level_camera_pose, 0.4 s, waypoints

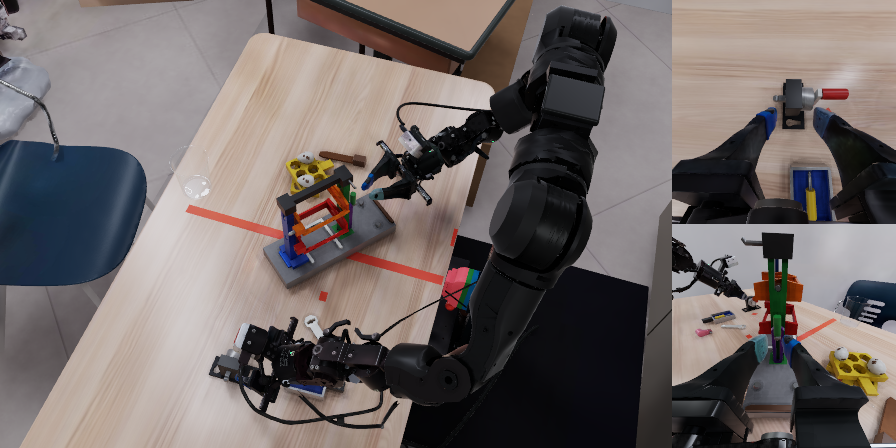R 66 1036 743, -85 2 -53, -53 -2 85, 18. L -146 1086 418, -74 64 22, 29 0 96, 41. Camera 1151, 0 84 54, 100 0 0
R517759436415502447447498585018 L463772355426564522529500596041

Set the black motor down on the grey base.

R517759436415501447447497585018 L461773355426564522529501596000
